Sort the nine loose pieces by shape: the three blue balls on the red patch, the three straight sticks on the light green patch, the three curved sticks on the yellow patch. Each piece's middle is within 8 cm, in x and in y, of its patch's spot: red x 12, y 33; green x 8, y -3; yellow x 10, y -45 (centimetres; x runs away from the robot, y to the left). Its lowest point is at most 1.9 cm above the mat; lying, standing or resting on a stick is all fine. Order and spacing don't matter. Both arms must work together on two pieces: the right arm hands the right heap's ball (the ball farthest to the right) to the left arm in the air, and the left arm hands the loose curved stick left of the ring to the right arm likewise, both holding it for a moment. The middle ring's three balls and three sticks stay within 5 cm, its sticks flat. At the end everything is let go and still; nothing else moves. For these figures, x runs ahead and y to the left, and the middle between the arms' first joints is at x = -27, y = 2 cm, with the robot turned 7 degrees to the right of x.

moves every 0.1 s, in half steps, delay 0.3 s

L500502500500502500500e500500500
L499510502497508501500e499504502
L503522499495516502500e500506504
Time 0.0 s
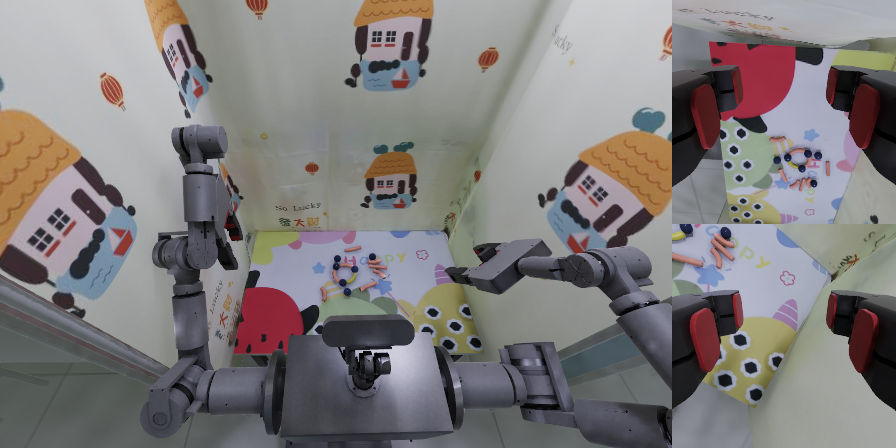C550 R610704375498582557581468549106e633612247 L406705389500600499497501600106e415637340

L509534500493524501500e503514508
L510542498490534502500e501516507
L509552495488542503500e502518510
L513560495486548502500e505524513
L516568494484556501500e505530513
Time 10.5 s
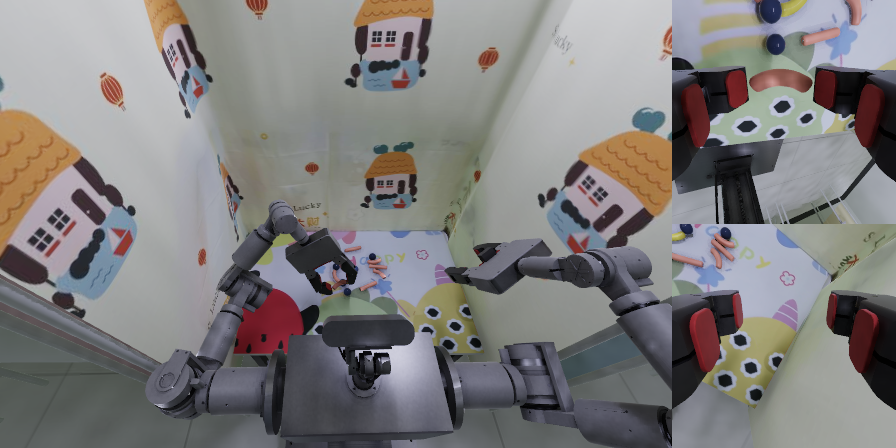C550 R610704375498582557581468549106e633612247 L503755382546588490587458525055e415695352

L490494511470452493490e492530494
L490496513470454493490e494528493
L488498512469458494490e496526494
L486500511471460495490e496522494
L487500509473462496490e494524493
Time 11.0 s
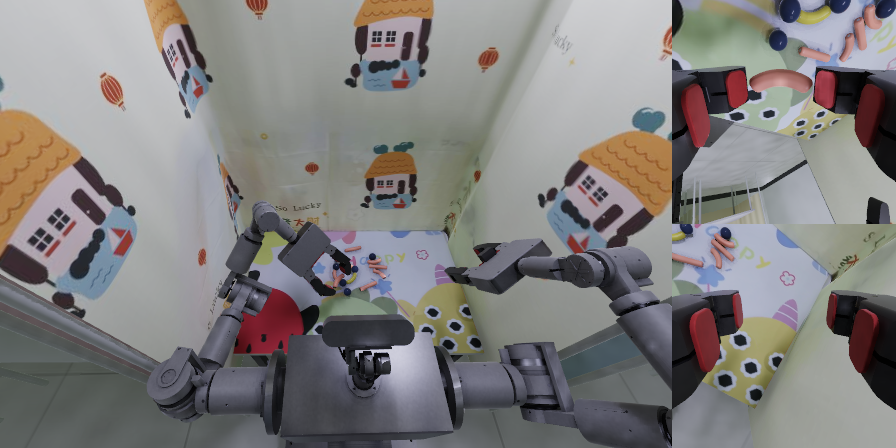C550 R610704375498582557581468549106e633612247 L501752385557582490562466571055e413703350

L489502508474468494490e496522494
L489502508476472495490e496520494
L488504506479474497490e496518494
L489504504483478499490e496516494
L492504503486482498490e498512495
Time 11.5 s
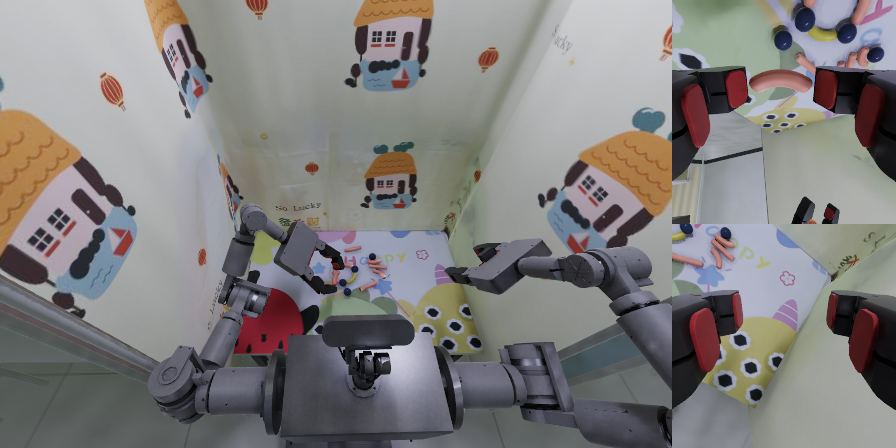C550 R610704375498582557581468549106e633612247 L498752388564576490533484593055e412709349

L494502504490488498490e499508497
L496502503494494499490e501504498
Le500500500
hold
hold
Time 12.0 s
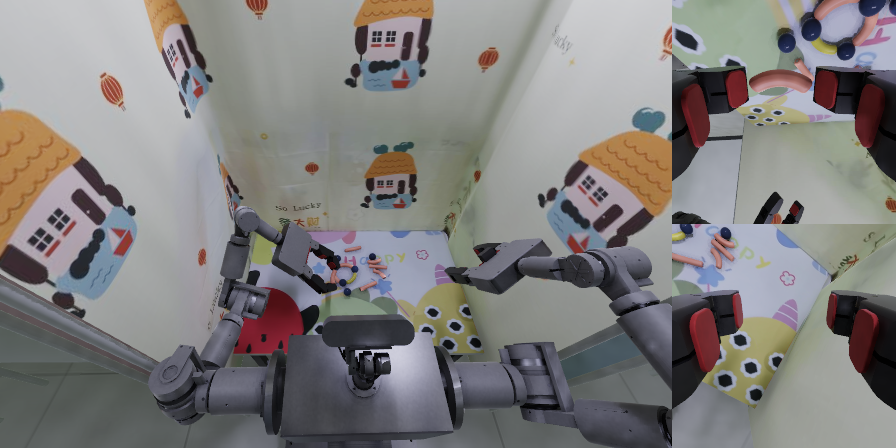C550 R610704375498582557581468549106e633612247 L496752389567574491518496598055e411712348

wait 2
R496502500e498498504
R479508501496502505500e493490514
R458516504490504511500e483482532
R437524508487506518500e475474548
R420530511484508524500e467472560
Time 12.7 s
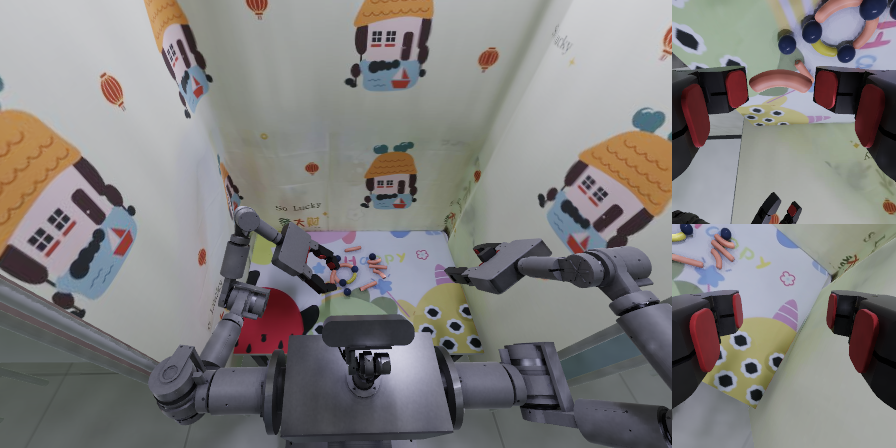C550 R609704375498583556582469548106e632611248 L495753389567574490518497598054e411712348

R400536515481510526500e459470576
R385540518478512527500e454470591
R373544520475514530500e451476603
R364548522474516532500e448484610
R356552524473516534500e443494615
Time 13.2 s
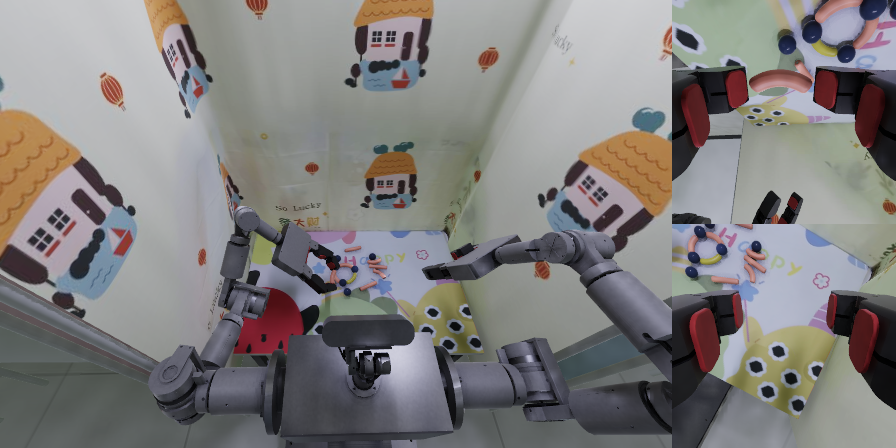C550 R589711378485588545589492545106e625605263 L495753389567574490518497598054e411712348

R349556524470516535500e442506618
R347558523471518533500e442516618
R348560521471520533500e445526611
R353558516470520530500e446536605
R362556512471520528500e447542597
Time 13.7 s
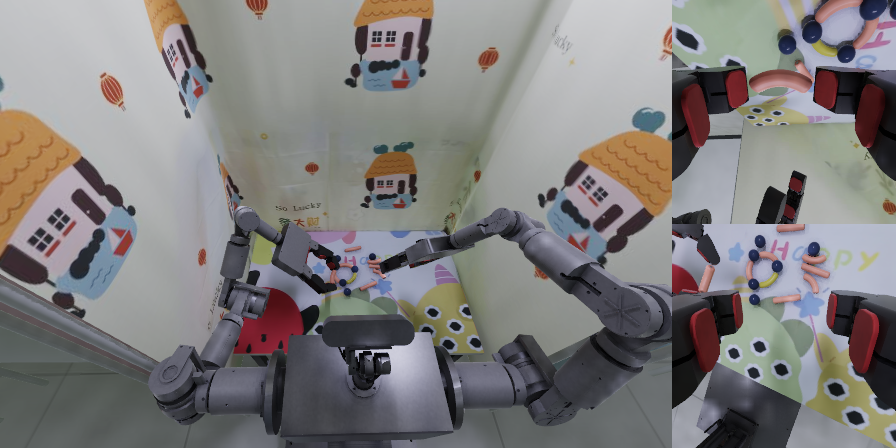C550 R552723385464589527591528530106e611603291 L495753389567574490518497598054e411712348

R371554505474518527500e453546584
R386550503475516524500e459546573
R402542500477514520500e464544562
R420534500481512517500e471538546
R444526498486510511500e478528532
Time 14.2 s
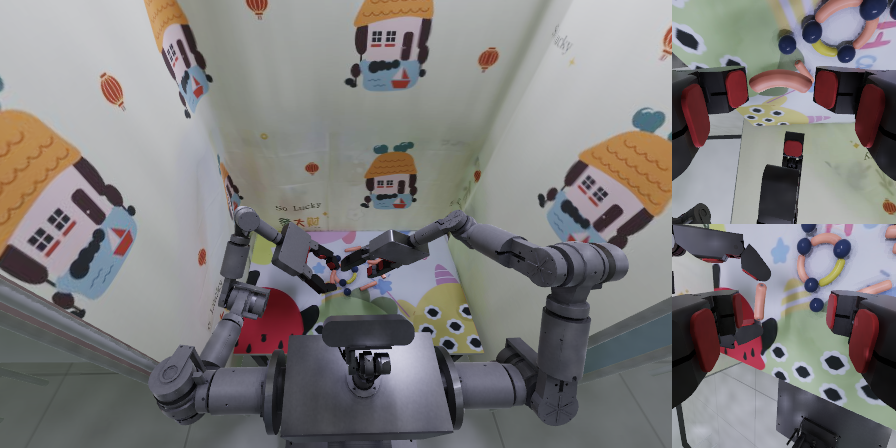C550 R516737388444582514583556504106e598612316 L495753389567574490518497598054e411712348

R468514498492506507500e488516516
R487506498e495506506
R496500500
hold
hold
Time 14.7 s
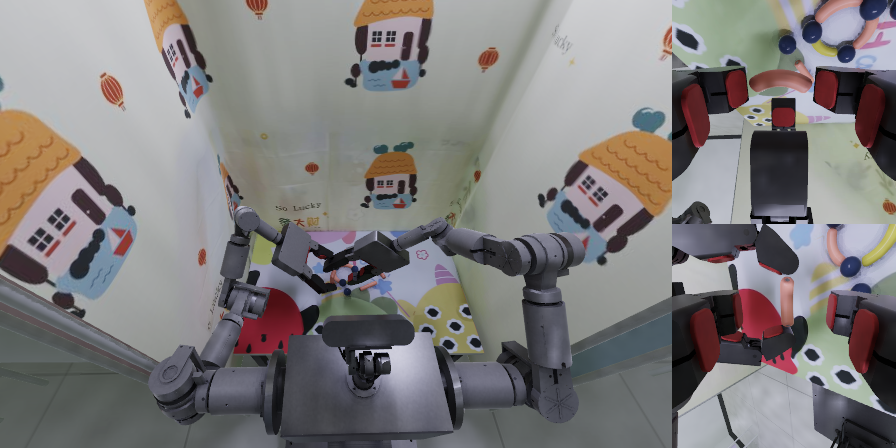C550 R501743388436576509576565490106e592620326 L495753389567574490518497598054e411712348

hold
L507490499
L513482500
L514478502
R498500499500500500492 L513480502
R500500500500500500492 L513482502
R500500500500500500509 L513484500e491488505
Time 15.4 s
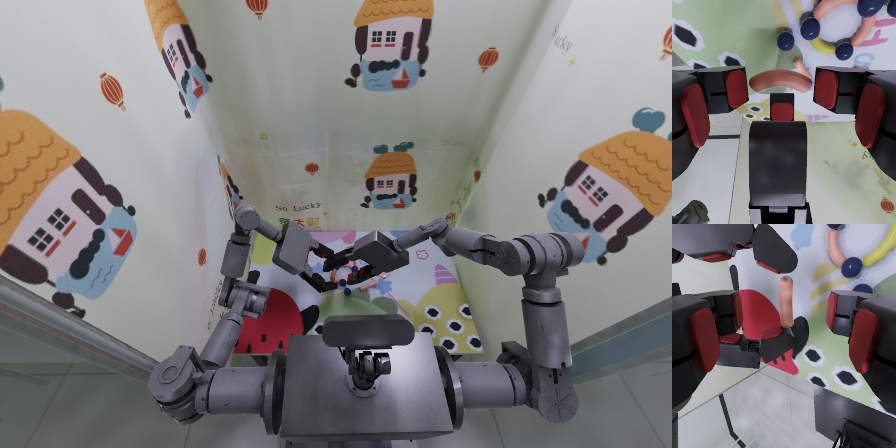C550 R500744389436576509575565490106e592620326 L496751390567574491517497599054e411711348

L511486501e488488503
R500500500500500500505e514498504 L512486499
Re515498505 L506490501
R501500498500500500488 L507490499
R500500500500500500488 L507492499
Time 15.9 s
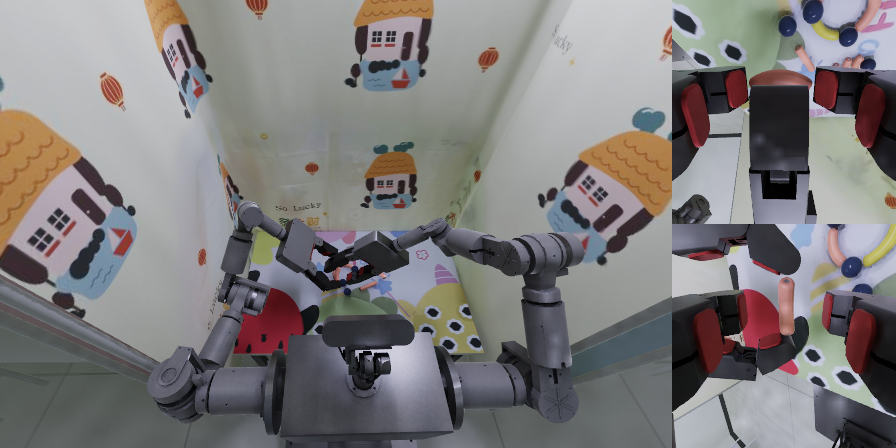C550 R500744388436576509576565490098e592620326 L500746389567574490518497598054e412707350

L507492499
R500500500500500500509 L507492499e488492501
L504492500e486492502
L505492498
L504494500
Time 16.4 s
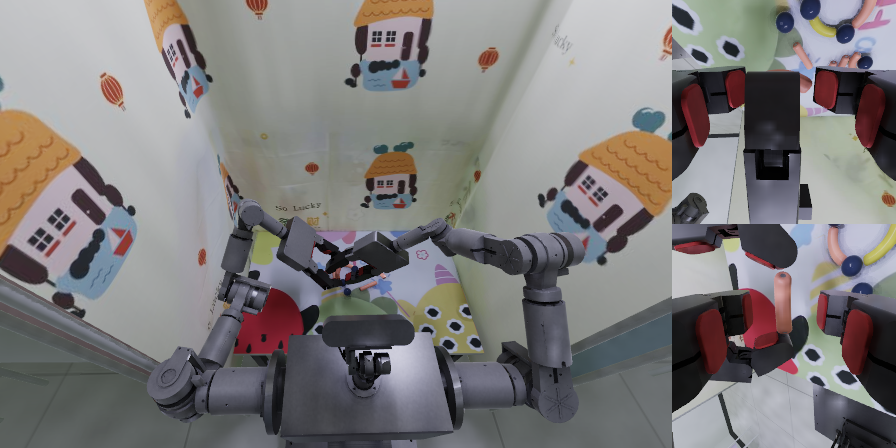C550 R500744388436576509576565490083e593620326 L501744389566574490517497598054e412705350

R500500500500500500486 L504496500
R500500500500500500492 L504496500
R500500500500500500506 L504496500
Re512498503 L502496501e487494500
R500500500500500500460e512498503 Le484496501
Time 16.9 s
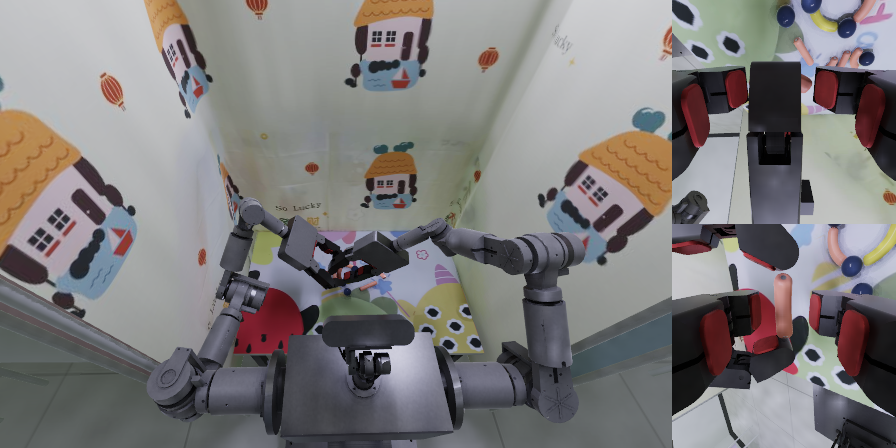C550 R500744388436576509576565490070e594620326 L502743389567574490517497598054e411703351

R500500500500500500460
R500500500500500500485
R500500500500500500468
R500498500500500500494 L503500499
L503498499
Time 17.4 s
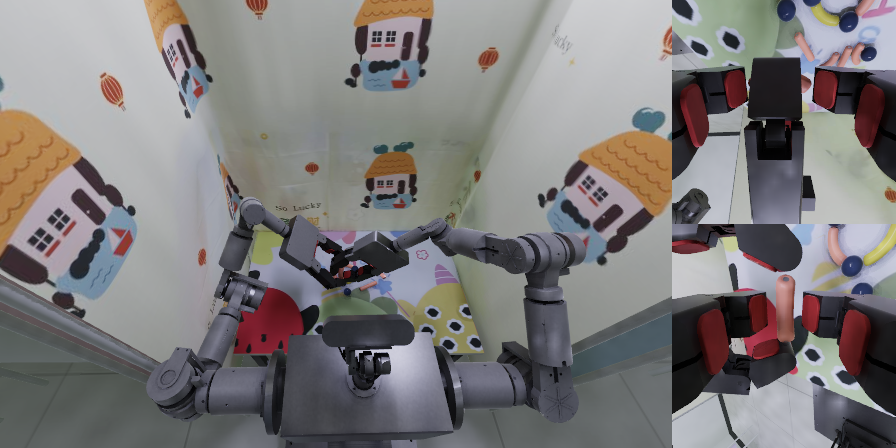C550 R500744388436576509576565490026e595620327 L504742389567574490518497598054e410702351

L502498501
L502496501
Le487494500
L502498501e485494499
L503496499
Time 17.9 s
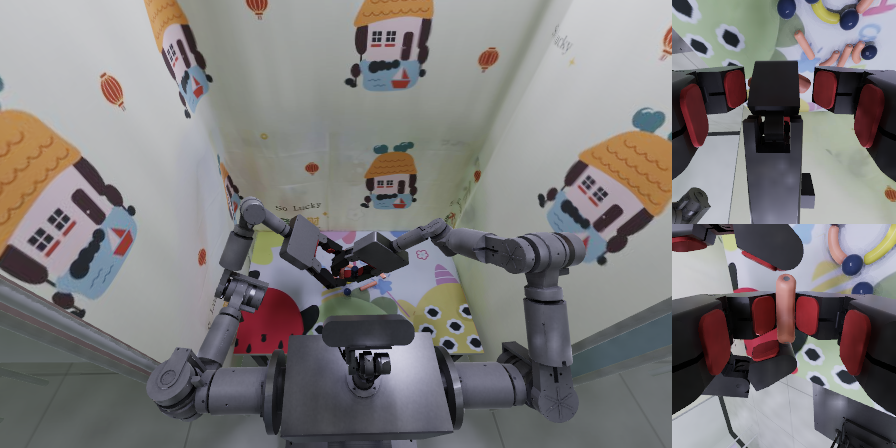C550 R500744388436576508576565490003e595620327 L505741389567573490518497598054e410702351

L503496499
L503496499
hold
hold
hold
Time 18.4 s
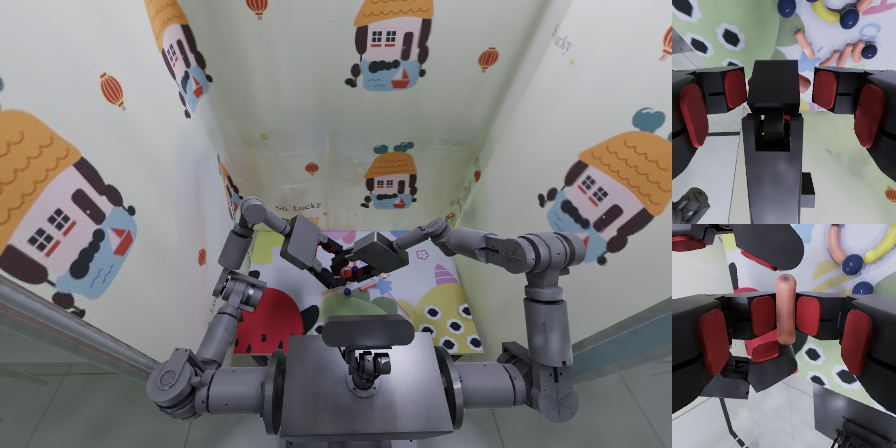C550 R500744388436576508576565490003e595620327 L505740389567574490518497598054e409701351

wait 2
L502498501500500500540
L500498500500500500540
L500498500500500500540
L500500500500500500524
L492492503502500501536
L486482502500500500510
L474462503
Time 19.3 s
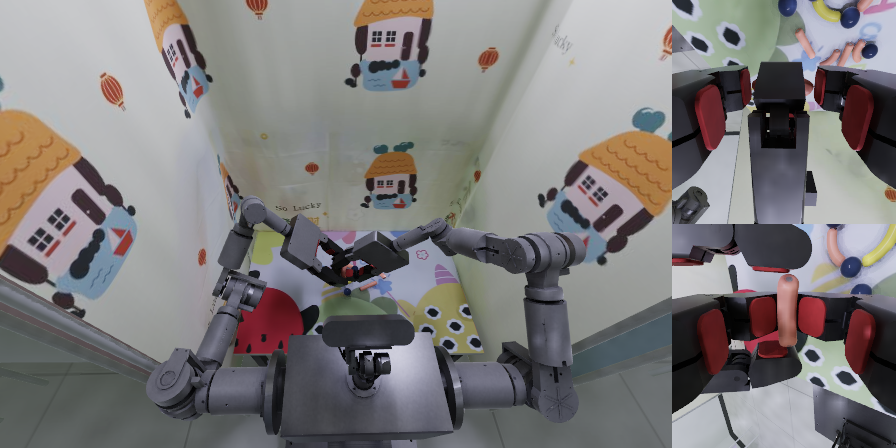C550 R500744388436576509576565490003e595620327 L505740388567574490518498598091e409700351

L463448504
L460442505
L460444505
L476466504
L493488501
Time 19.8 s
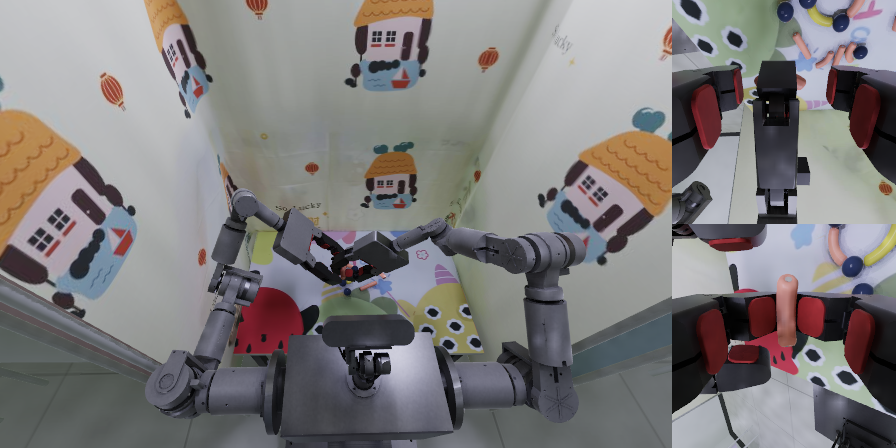C550 R500744388436576509576565490003e595620327 L498733390566574491517497598106e406694353

hold
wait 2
R524520500501500494498e496500498
R596566499500502478498e495500497
R688616496497504459498e495500496
R765638487494506446498e495502497
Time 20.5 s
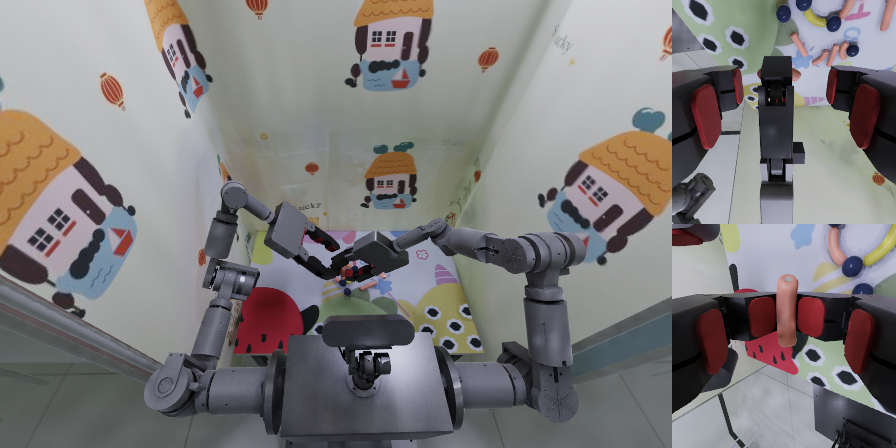C550 R501744388436577509576564490003e595620327 L494726391567574491517497599106e404689353

R814628472491506440498e495502497
R692568478495504464498e498502499
R691546467494504466498e499500497
R747544447490508455498e497500496
R750532444488510455498e499502497
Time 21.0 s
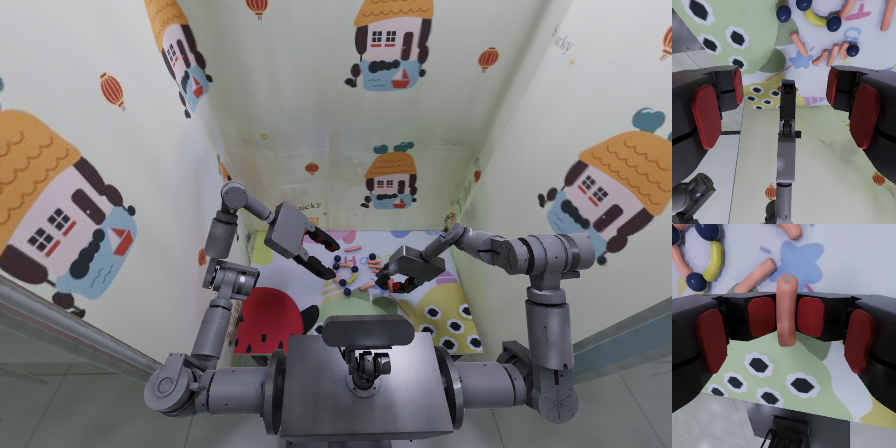C550 R557772386471595507594530484003e594620326 L494726391567574491517497599106e404689353

R652510459492506474498e500502500
R557502483497502492499e500500500
R511500496
hold
hold
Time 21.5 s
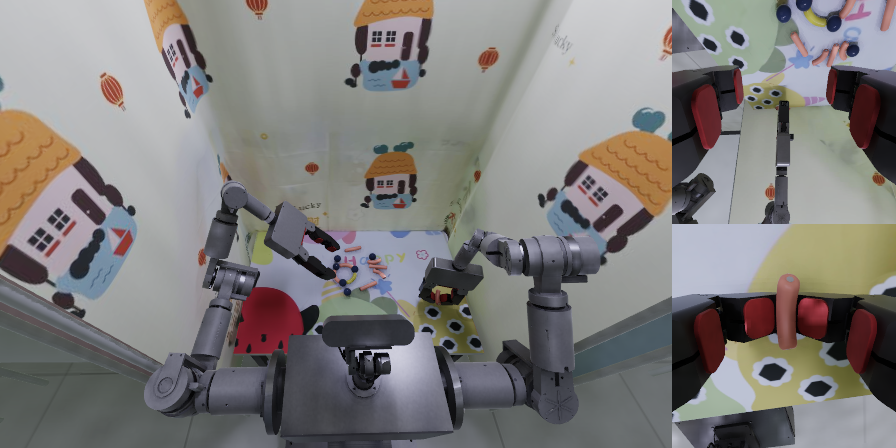C550 R604780375500600501598500478002e594621326 L494726391567574491517497599106e404689353

hold
R499512502
R499524502
R500518500
R499510497
R501510498
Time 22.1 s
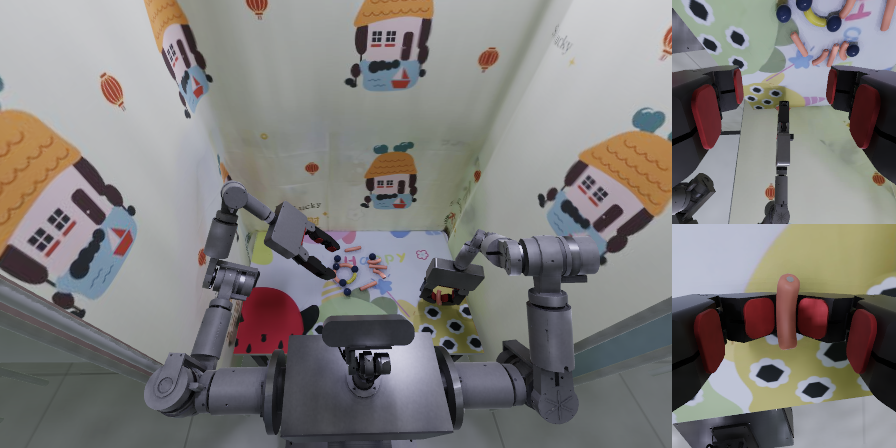C550 R605781375500600501598500478002e594621326 L494726391567574491517497599106e404689353

R500506500500500500540
R500502500500500500540
R500500500500500500537
hold
R500492500
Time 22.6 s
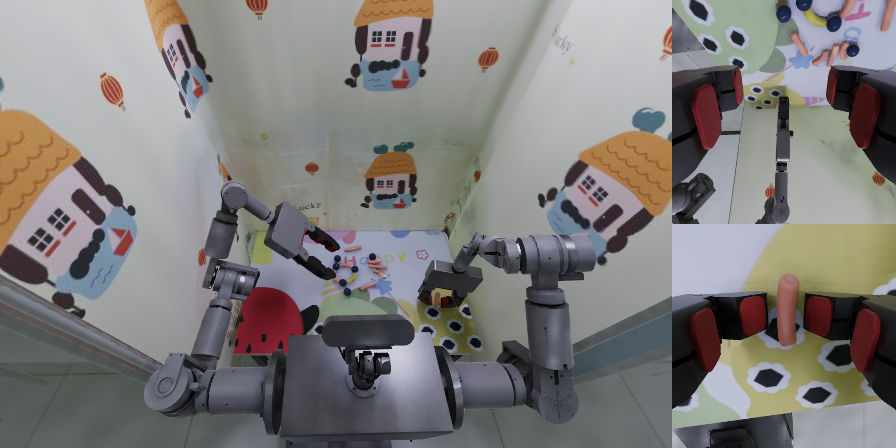C550 R605783375500600501598500478029e594622328 L494726391567574491517497599106e404689353

R500484500500500500505
R500466500500500500540
R500452500500500500540e506478474
R500446500500500500528e507476470
R502444501500500500517
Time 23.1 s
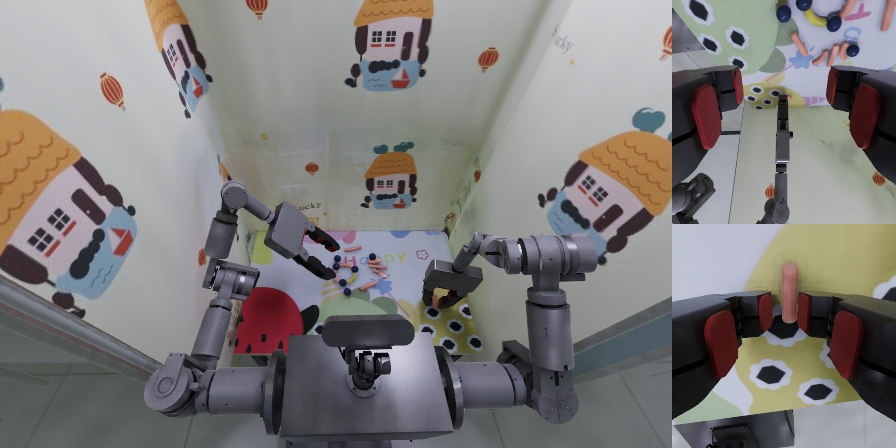C550 R604781374499600501598501478058e594621326 L494726391567574491517497599106e404689353

R500468500500500500512
R502490501
hold
hold
hold
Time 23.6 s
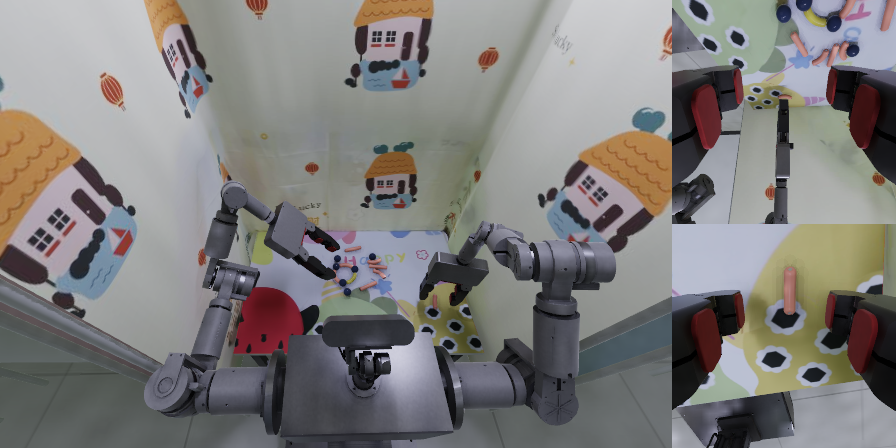C550 R604770375499600501598501478106e594617320 L494726391567574491517497599106e404689353

L501506503504502502500e500502500
L502520514514506507500e504500500
L503540530526512515500e511496501
L504556544536520522500e518490500
L502568556544530530500e524486500
L502576565550538535500e530482501
L500578569554546539500e531488499
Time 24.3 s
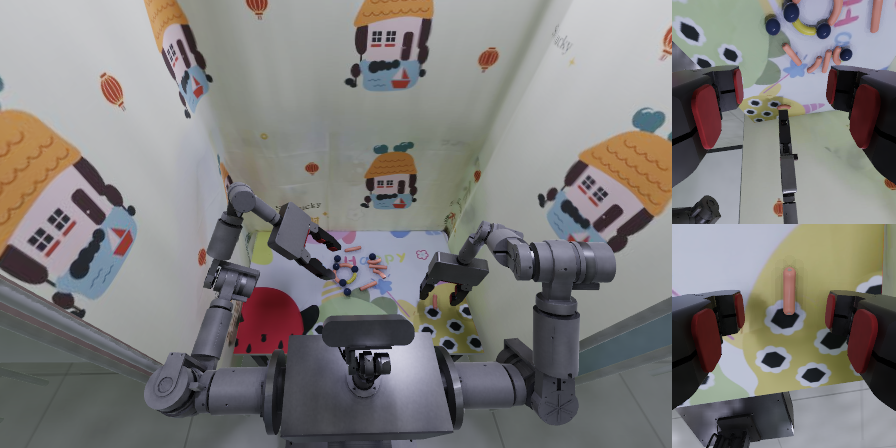C550 R604770375499600501598501478106e594617320 L494732395560580497525485596106e406689353

L499574572556552544500e534488498
L500570571556558546500e537488497
L500564564550562548500e537492497
L503558559546564548500e537492496
L505552551539562548500e536494495
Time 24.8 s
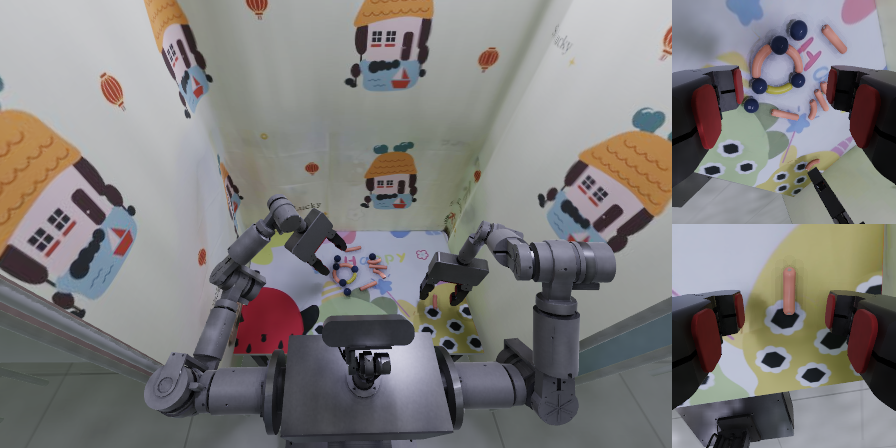C550 R604770375499600501598501478106e594617320 L494752412533592519568462563106e413685353

L506542543533556542500e531494495
L507534532525546536500e526496497
L508526521518536528500e521498497
L505516513510522516500e512500499
L502506505504508506500e503500499
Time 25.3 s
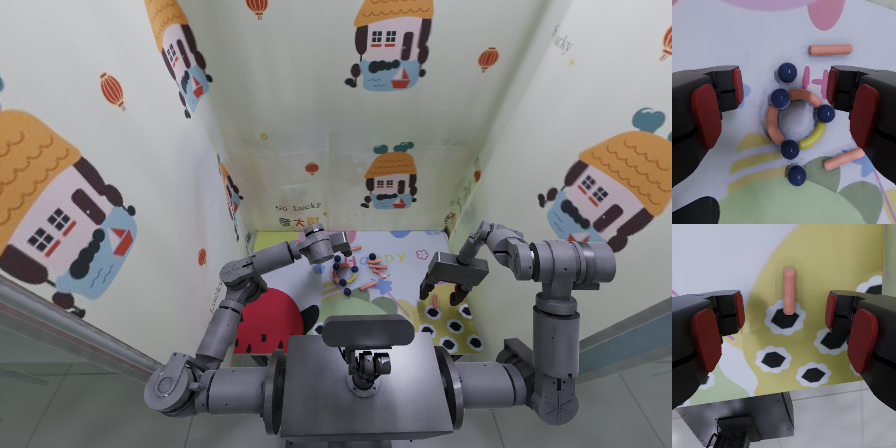C550 R604770375499600501598501478106e594617320 L495766425512590541599485505106e422684352

hold
hold
hold
hold
L505510504503500499460
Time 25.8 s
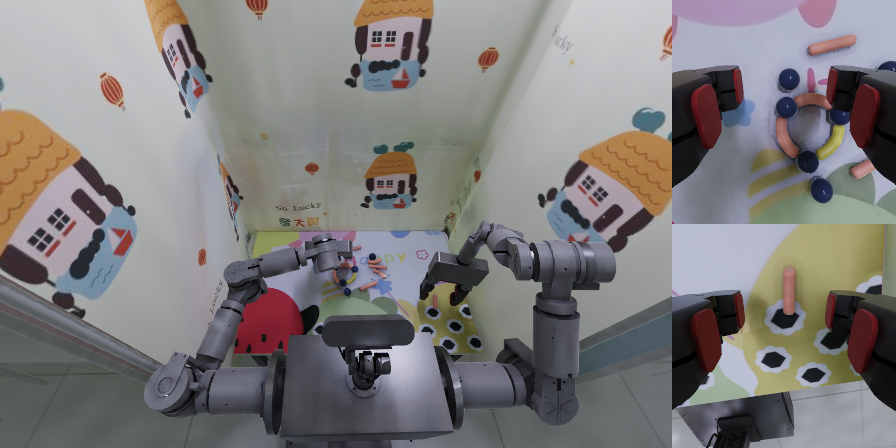C550 R604770375499600501598501478106e594617320 L496769427509589546599495491106e424684351

L506522510505500498460
L508526511507500499511
L504518506504500500495
L504518506504500500514
L506522510e503504499
L506526510504498500505e505504498
L506518507504498500514
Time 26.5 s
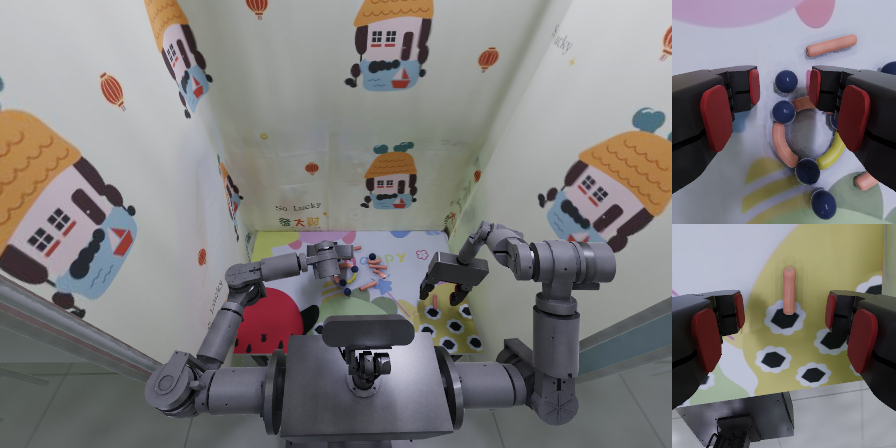C550 R604770375499600501598501478106e594617320 L498774429509586550599495490067e424687351

L504516511
L502522514500500500515
L502524514
L503520512500500500507
L502516510500500500509
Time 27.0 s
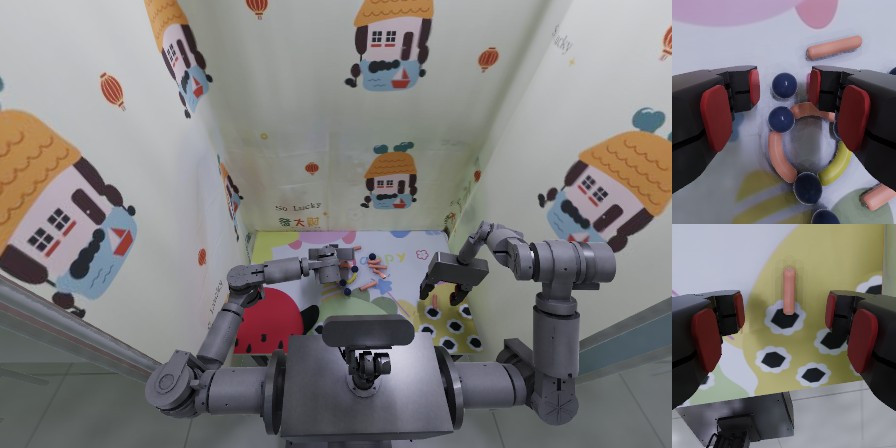C550 R604770375499600501598501478106e594617320 L498779432509585552600495492064e425689351

L502508505500500500460
L502502501500500500460
L500500500500500500472e497488501
L500502500500500500493e496488503
hold
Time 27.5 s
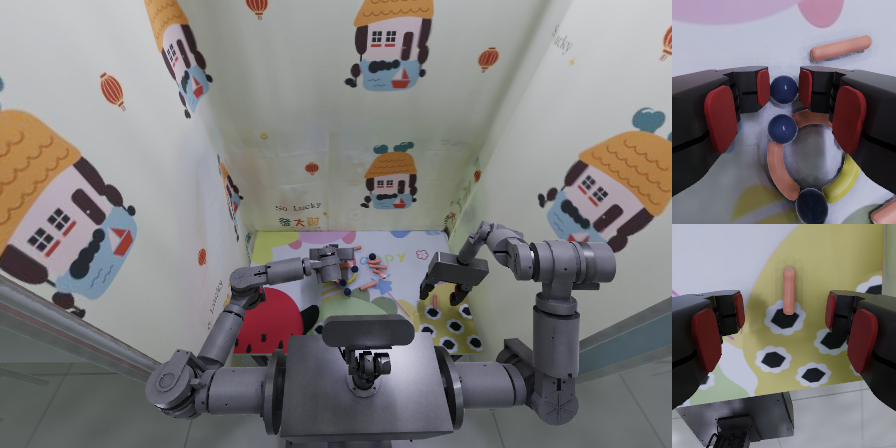C550 R604770375499600501598501478106e594617320 L499783434509585552600495492031e426691350

hold
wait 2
L500492500
L500482500
L500466500
L500452500
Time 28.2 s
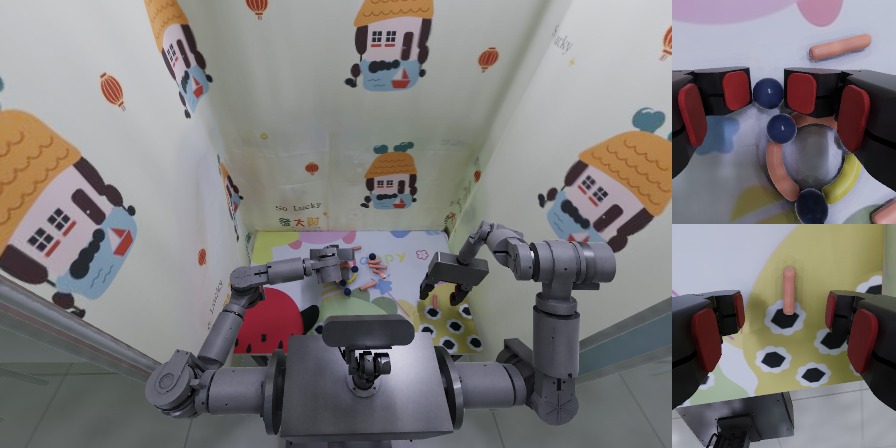C550 R604770375499600501598501478106e594617320 L499783434509585552600495491004e426689351

L500446500
L500448500
L500470500
L500490500
hold
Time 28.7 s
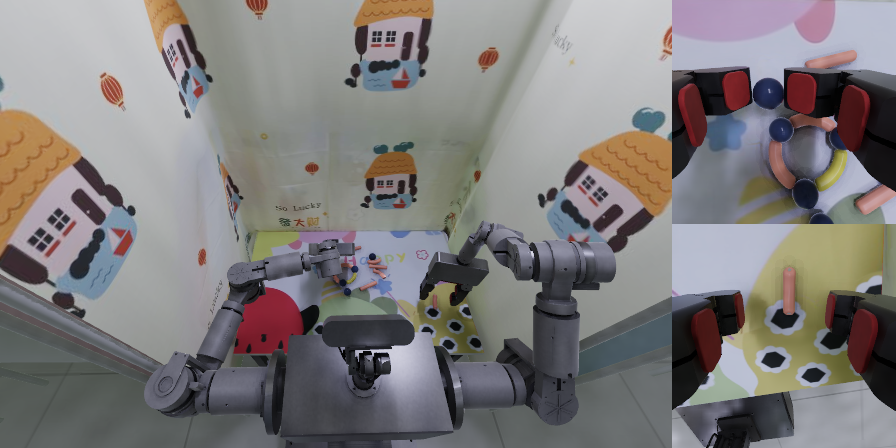C550 R604770375499600501598501478106e594617320 L499773434508585552600495492004e426684351

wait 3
L491496505e497500501
L465488517498496504497e493502501
L429478528497494507497e490504502
L389474534492490512497e483506503
L357480525487486514497e480508504
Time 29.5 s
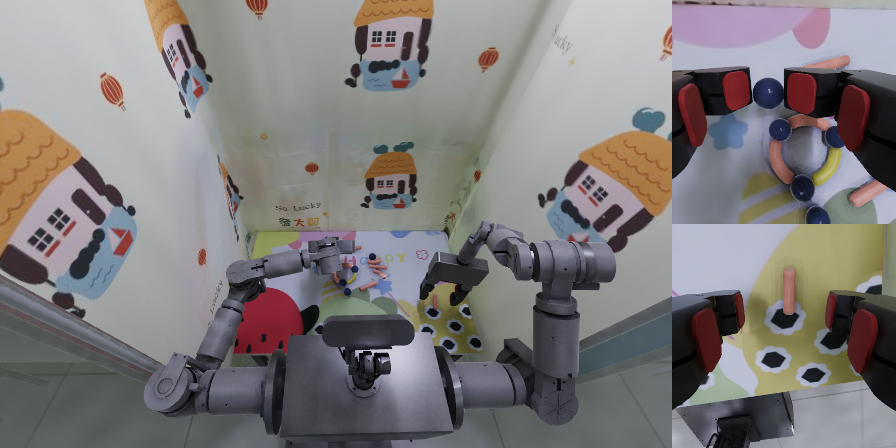C550 R604770375499600501598501478106e594617320 L498769435508585552600496492004e426682351

L335494502478486514497e476510504
L320512468469488514497e473512505
L318532431459490512497e471514504
L331546393450492507497e474516503
L357552359444498502497e477516502
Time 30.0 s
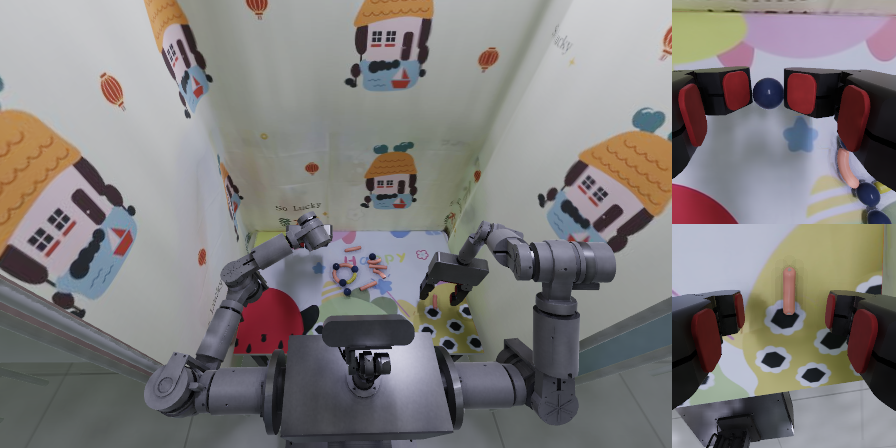C550 R604770375499600501598501478106e594617320 L464765439494591541600506500004e421684352

L385550337442502497497e477516502
L415542329442506492497e479516501
L443528336446508488497e484512501
L466514358454508485497e485512499
L481504391465508486497e489510499
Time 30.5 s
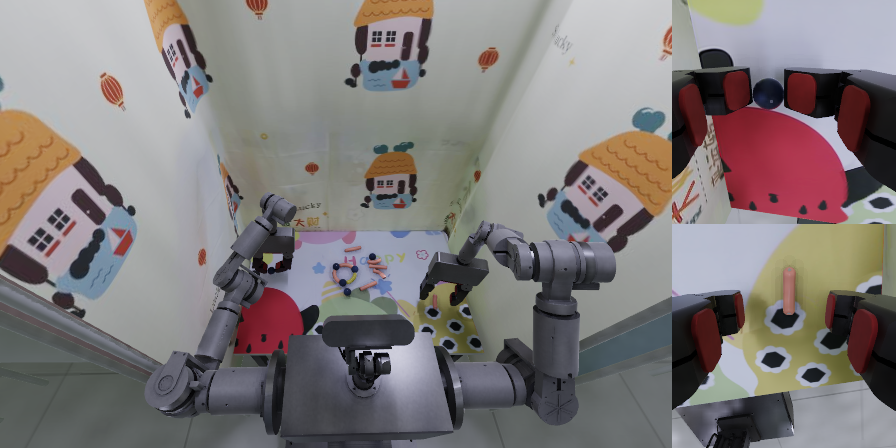C550 R604770375499600501598501478106e594617320 L426777407490599495600510498004e414688353

L491500436479504492497e494506499
L496500476493502497497e496504500
L500500496
hold
hold
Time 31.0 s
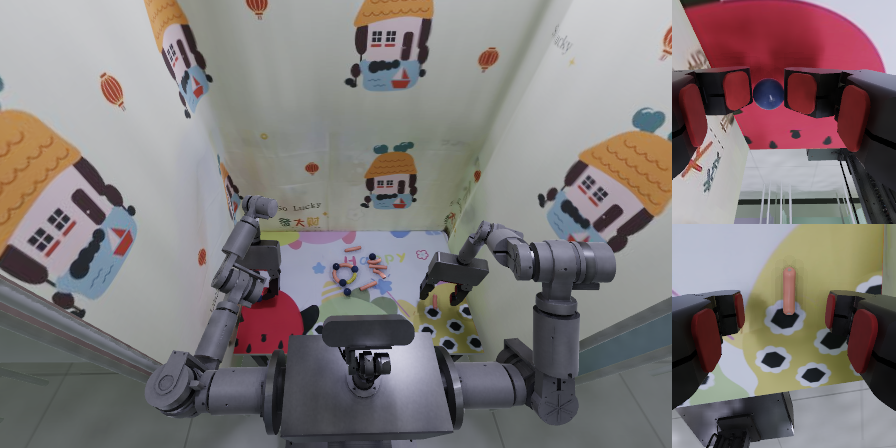C550 R604770375499600501598501478106e594617320 L419780379499593464600498491004e412691353

hold
L500512500
L500524500
L500518500
L500512500
L500512500
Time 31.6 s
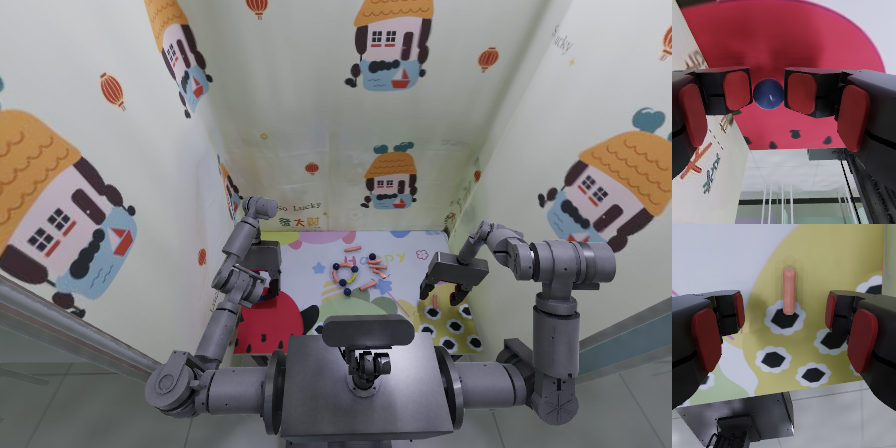C550 R604770375499600501598501478106e594617320 L420781378499593464599497490004e411691353

L500506500500500500540
L500500500500500500540
L500498500500500500540
L500498500500500500517
L500490500500500500513
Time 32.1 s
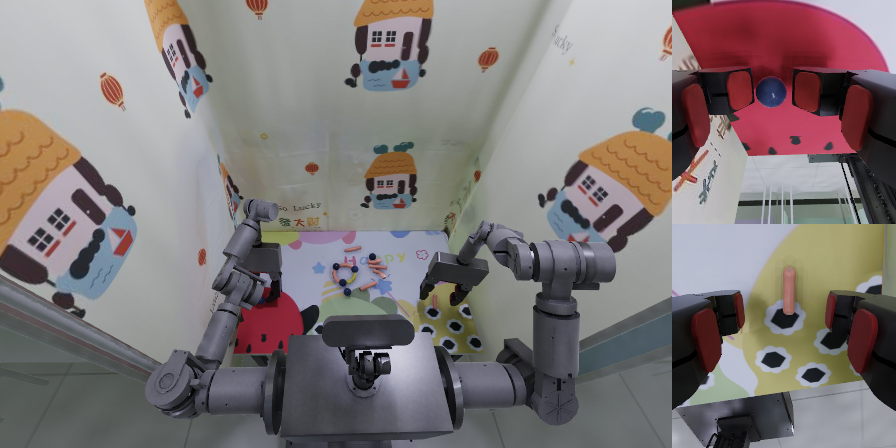C550 R604770375499600501598501478106e594617320 L420784379499593464599497490033e411693352

L500484500
L500464500500500500540
L499448502502500501540
L500442500502500501516
L500442500500500500520e507450503
